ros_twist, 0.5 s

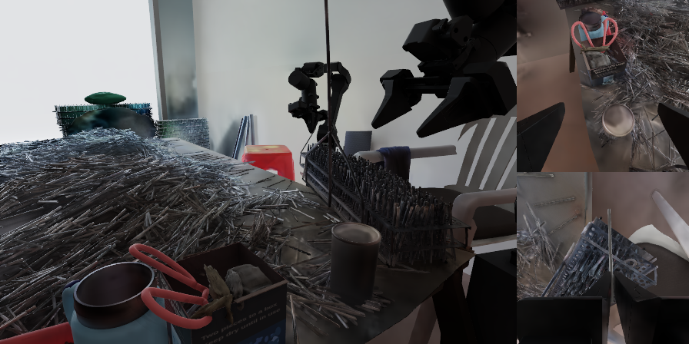R 168 -253 179, 8 43 -90, -88 -39 -26, 1. L 351 446 283, 75 2 -66, 2 -100 0, 86. Camera 641 804 332, -24 -93 -27, -97 25 0

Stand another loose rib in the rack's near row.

right_twist: {linear: {x: -0.114, y: 0.065, z: 0.064}, angular: {x: 0.16, y: 0.86, z: -1.11}}
right_gripper: {position: 0.000}
left_twist: {linear: {x: 0.000, y: 0.000, z: 0.000}, angular: {x: 0.00, y: 0.00, z: 0.00}}
left_gripper: {position: 0.086}
